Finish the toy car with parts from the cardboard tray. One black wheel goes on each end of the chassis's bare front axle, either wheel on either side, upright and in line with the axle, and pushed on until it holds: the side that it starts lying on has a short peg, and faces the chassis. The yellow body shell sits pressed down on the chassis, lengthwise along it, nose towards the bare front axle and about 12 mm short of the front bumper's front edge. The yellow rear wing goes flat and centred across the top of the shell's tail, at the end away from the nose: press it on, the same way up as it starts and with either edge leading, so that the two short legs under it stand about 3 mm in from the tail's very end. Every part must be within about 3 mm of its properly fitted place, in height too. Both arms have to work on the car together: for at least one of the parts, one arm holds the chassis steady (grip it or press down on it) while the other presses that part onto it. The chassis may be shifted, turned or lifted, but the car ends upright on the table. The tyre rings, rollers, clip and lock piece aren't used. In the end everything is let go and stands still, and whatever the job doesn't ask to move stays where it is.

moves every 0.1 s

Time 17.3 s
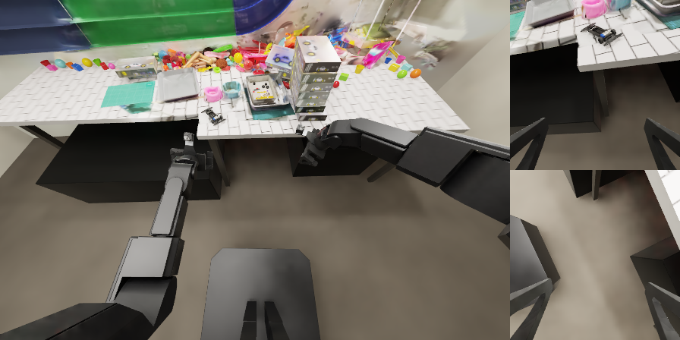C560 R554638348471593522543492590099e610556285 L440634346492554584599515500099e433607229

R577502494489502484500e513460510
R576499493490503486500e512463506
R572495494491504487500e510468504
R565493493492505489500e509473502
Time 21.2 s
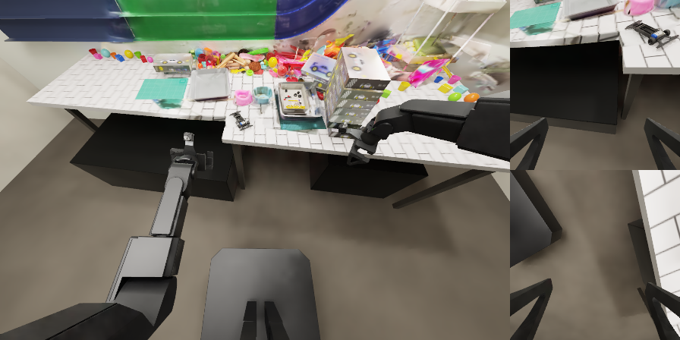C560 R600631349495600503550500587099e620532294 L443631353492554584599515500099e436604236

B517502520
B516502520
B516502520
B516502520
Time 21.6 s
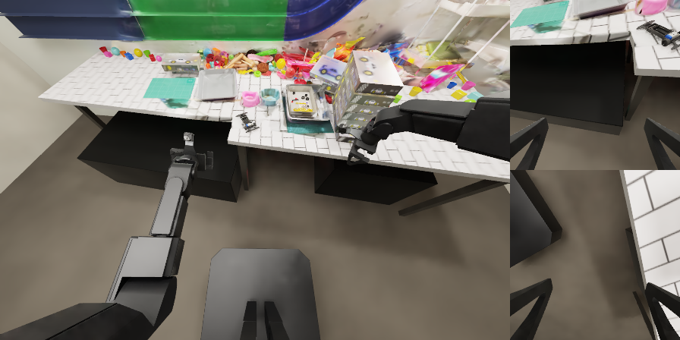C560 R598636346495600503550500586099e618537291 L441636351492554584599515500099e433609234

B516502520
B517502520
B517503520
B517503519
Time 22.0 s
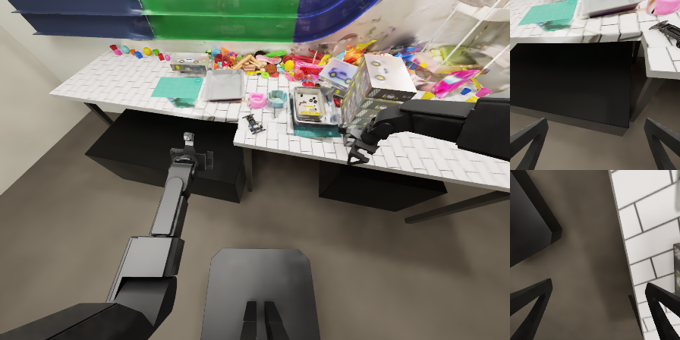C560 R595633342495600503550500586099e614534287 L438633347492554584599515500099e430607230

B516503520
B516502520
B516502520
B516502520
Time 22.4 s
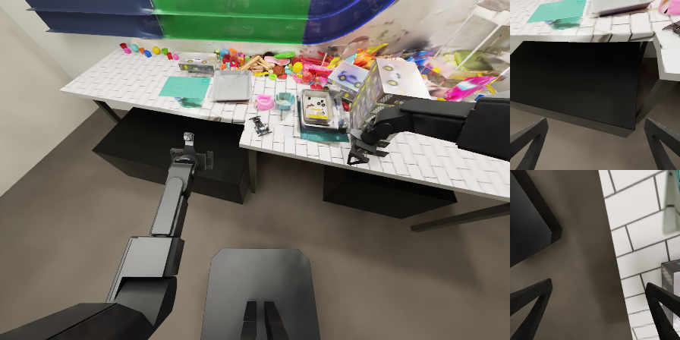C560 R600632346495600503550500587099e620533291 L443632350492554584599515500099e436606233

B517502520
B517502520
B517502520
B517502520
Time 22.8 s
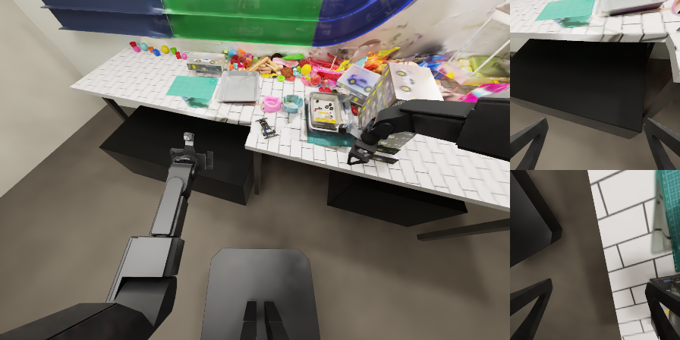C560 R594633344495600503549500587099e614535289 L437634347491554584599515501099e431607230

B516502519
B516502520
B516502520
B517502520
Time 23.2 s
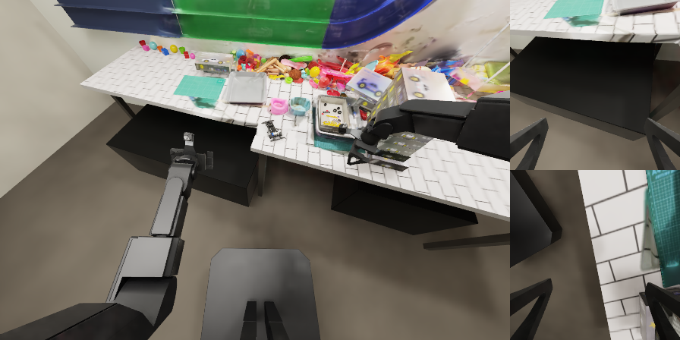C559 R596631348495600503549500587099e617532293 L440631350491554584599515501099e434604233

B517503520
B517503520
B517503520
B517502520
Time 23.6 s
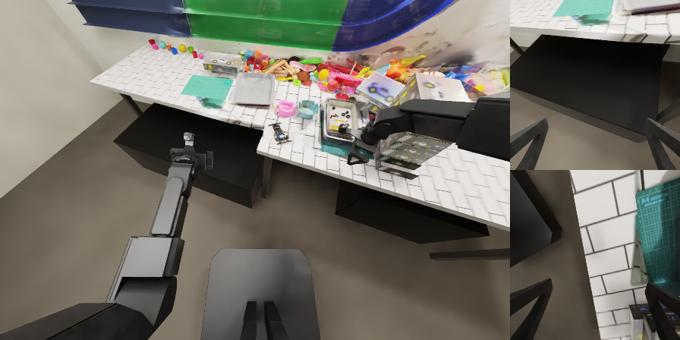C559 R597631348495600503550500587099e617532293 L441631352491554584599515501099e434605234

B516502520
B516502520
B516502520
B517502519
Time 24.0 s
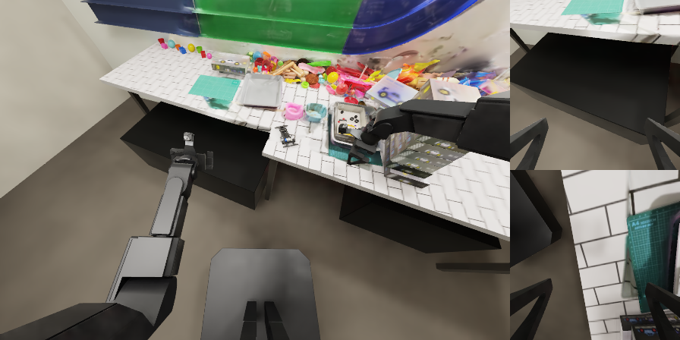C560 R595632342495600503550500587099e615533287 L438632346492554584599515500099e431606229

B517502519
B517502519
B517502520
B517502520
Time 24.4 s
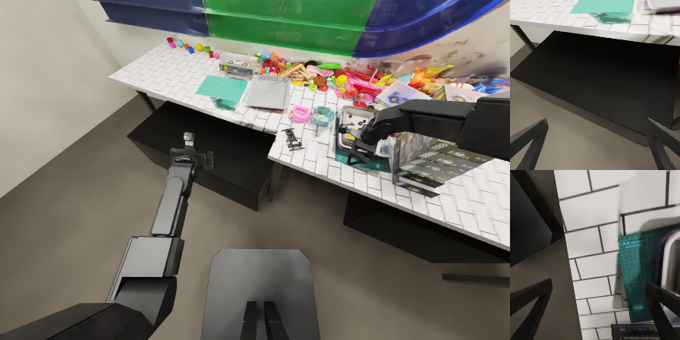C560 R595632345495600503550500587099e615533290 L438632349491554584599515500099e431606231

B517502520
B517502520
B516502520
B516502520
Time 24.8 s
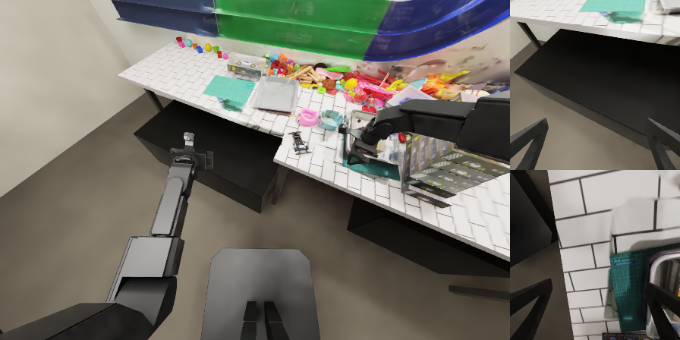C560 R595631344495600503550500586099e615532289 L439631349492554584599515500099e431604231

B516502520
B516502520
B517502520
B517502520
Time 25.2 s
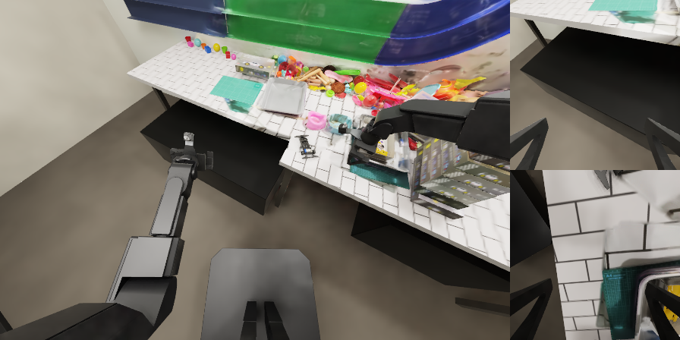C560 R597632345495600503550500586099e617533289 L441632349492554584599515500099e433606232

B517502520
B516498514
B516494508
B515490504
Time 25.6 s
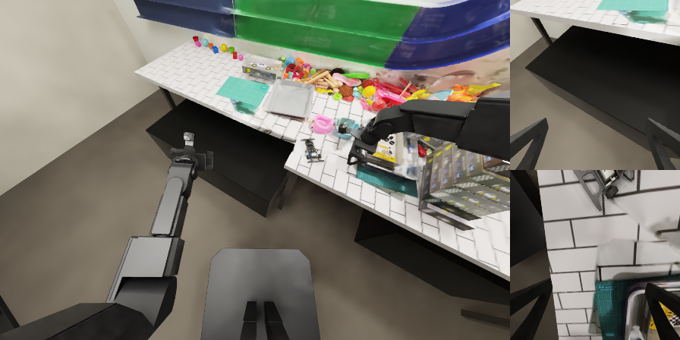C560 R599633345495600503551500586099e619534290 L443633350492554584599515499099e434607233

B515487501
B514486500
B514485500
B513484500
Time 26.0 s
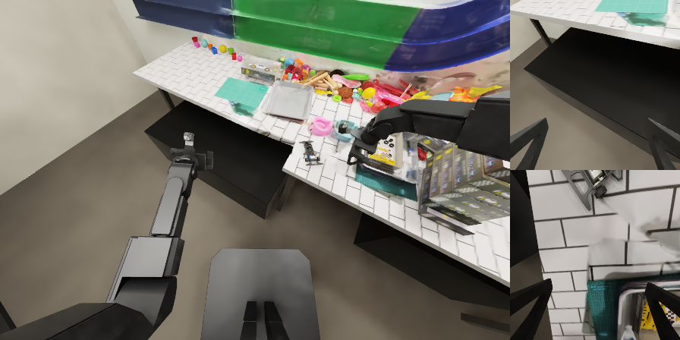C560 R596633344495600503550500587099e617534288 L440633347491554584599515501099e433607230

B513484500
B513484500
B513484500
B513484500
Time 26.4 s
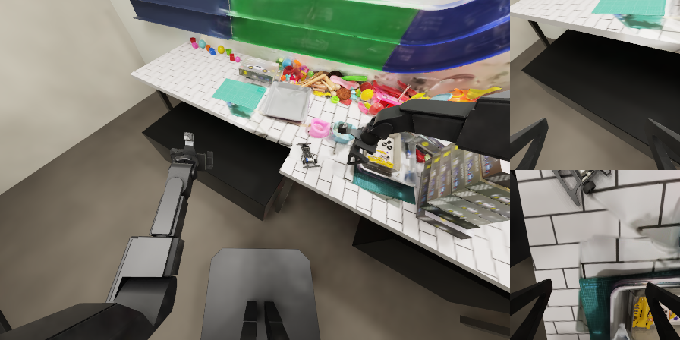C560 R600633349495600503550500587099e620534294 L444633353492554584599515500099e437606235

B513484500
B513484500
B513484500
B513484500
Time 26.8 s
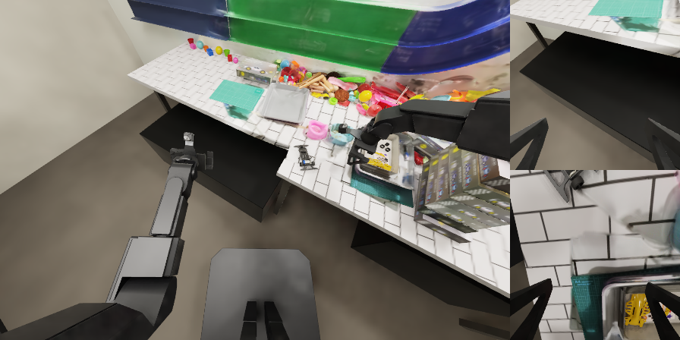C560 R597632343496600503551500586099e616533288 L440632350493554584599515499099e431606233

B513484500
B513485500
B513485500
B513485500
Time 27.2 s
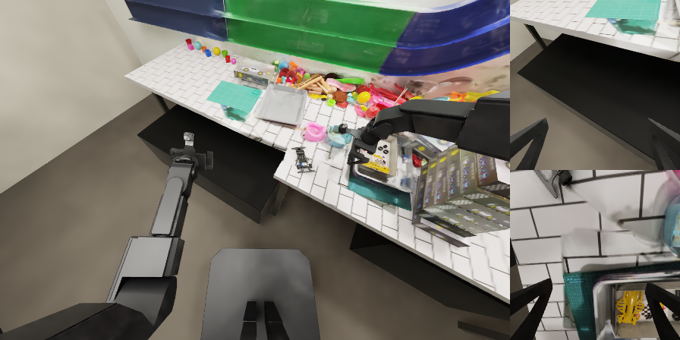C560 R597634346495600503550500587099e618535291 L441634350492554584599515500099e434607232

B513484500
B513484500
B513484500
B513484500
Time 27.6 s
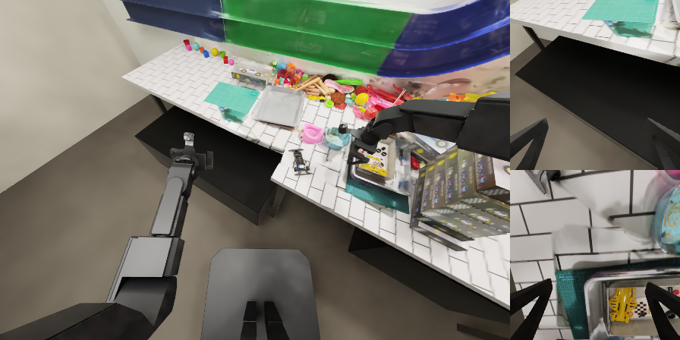C560 R597633345495600503549500587099e618534290 L441633347491554584599515501099e434606230

B513484500
B513484500
B513484500
B513484500
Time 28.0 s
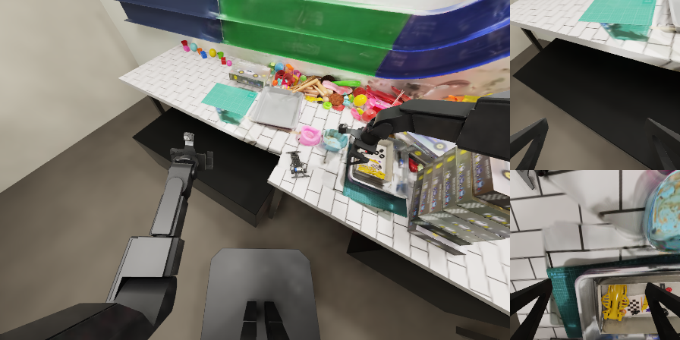C560 R597632342495600503551500586099e617533287 L441632348492554584599515499099e432606231

B513484500
B513484500
B513484500
B513485500
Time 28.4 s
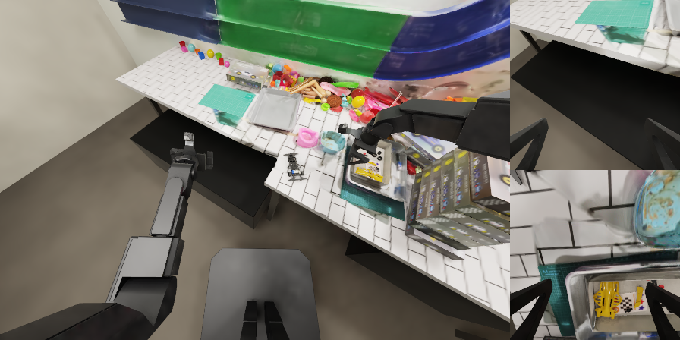C560 R596634345495600503551500586099e616535290 L440634351493554584599515499099e431607233

B513485500
B513485500
B513484500
B513484500
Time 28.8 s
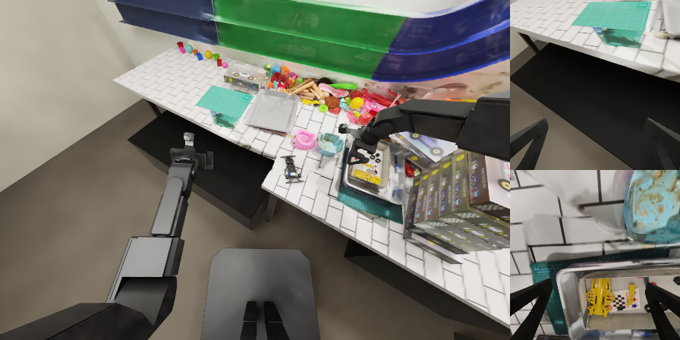C560 R595634344495600503549500587099e616535289 L439634347491554584599515501099e432608230

B513484500
B513484500
B513484500
B513484500
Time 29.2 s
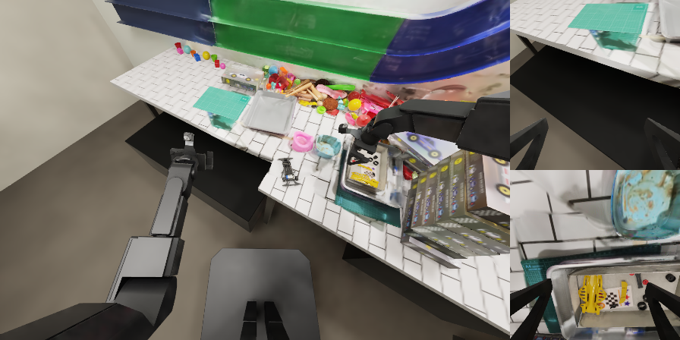C560 R599634344495600503550500586099e618535289 L442634349492554584599515500099e434608232

B513484500
B513484500
B513484500
B513484500
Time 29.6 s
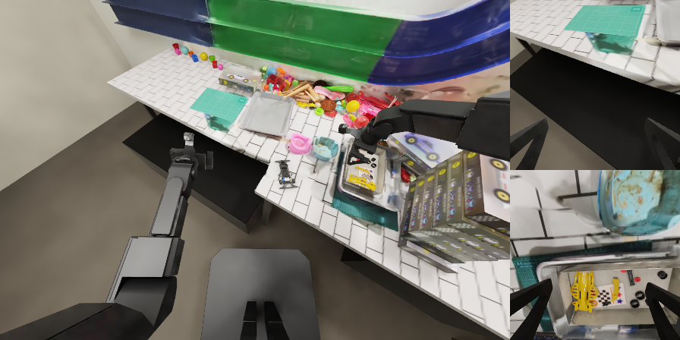C560 R596631346495600503551500586099e616532290 L440631352493554584599515499099e431605235

B513484500
B513484500
B513485500
B513485500
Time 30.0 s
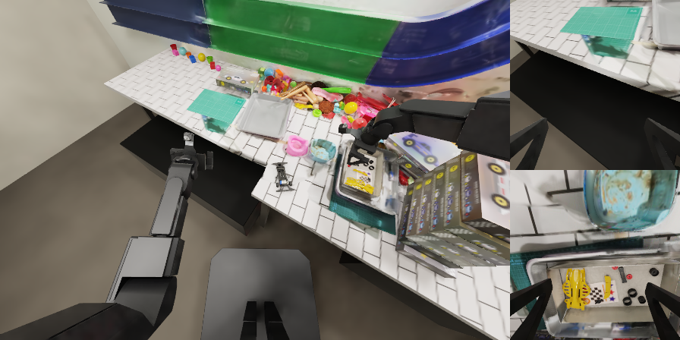C560 R595633345495600503549500587099e616534290 L439633348491554584599515501099e432607231

B513485500
B513484500
B513484500
B513484500
